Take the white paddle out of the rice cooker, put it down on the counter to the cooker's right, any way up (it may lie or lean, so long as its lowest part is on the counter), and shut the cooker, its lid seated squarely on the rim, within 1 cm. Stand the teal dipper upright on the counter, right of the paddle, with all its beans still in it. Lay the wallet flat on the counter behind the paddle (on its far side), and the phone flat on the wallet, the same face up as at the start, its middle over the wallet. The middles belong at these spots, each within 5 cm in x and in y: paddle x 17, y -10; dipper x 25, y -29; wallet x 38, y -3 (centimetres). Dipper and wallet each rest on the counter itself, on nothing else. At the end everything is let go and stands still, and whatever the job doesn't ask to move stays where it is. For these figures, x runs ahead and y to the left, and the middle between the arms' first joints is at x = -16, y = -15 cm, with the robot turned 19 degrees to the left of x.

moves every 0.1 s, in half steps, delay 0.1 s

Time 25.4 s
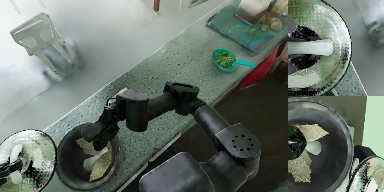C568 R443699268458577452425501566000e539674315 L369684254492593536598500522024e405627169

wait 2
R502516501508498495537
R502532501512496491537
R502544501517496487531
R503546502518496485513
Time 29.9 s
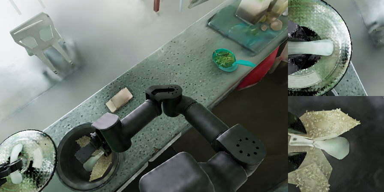C568 R442731268480596479426500567037e523665310 L369684254492593536598500522024e405627169

R496504511
R497506512500500500495
R496506514500500500495e500486507
R497508512e500484507
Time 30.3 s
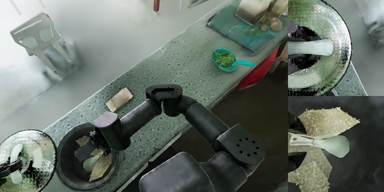C568 R441732269480595477426500567036e523665310 L369684254492593536598500522024e405627169

R498508511
R500508504
R501508503
R502506501
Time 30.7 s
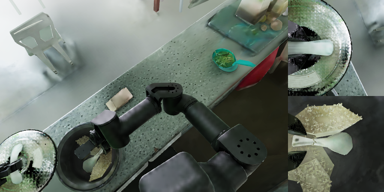C568 R441733270480595478426500567033e523663311 L369684254492593536598500522024e405627169

R502508501
R502506501
R502506501e498492503
R503504499e498492503
R503502502
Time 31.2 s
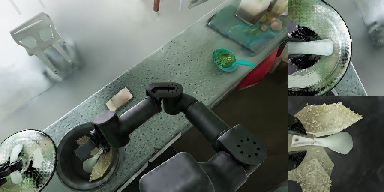C568 R440733270480595478426500567032e523663311 L369684254492593536598500522024e405627169

R504504500
R503504499
R503502499
R504502500
R504504500
R503504499
R503502499
R504502500
R504504500
R503504499
R503502499
R504502500
R504504500
R503504499
R503502499
R504502500
R504504500
R503504499
R503502499
R504502500
R504504500
R503504499501500498468
R503502499501500498468
